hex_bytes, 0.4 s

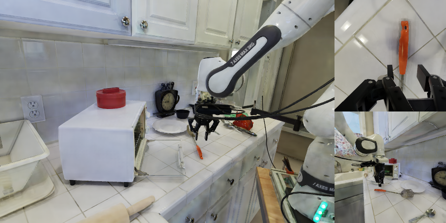R 167 346 749, 0 100 3, -100 0 -5, 40. Camera 418, 1 29 96, 100 -4 0

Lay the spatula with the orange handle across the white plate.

7D681995080080882E89A
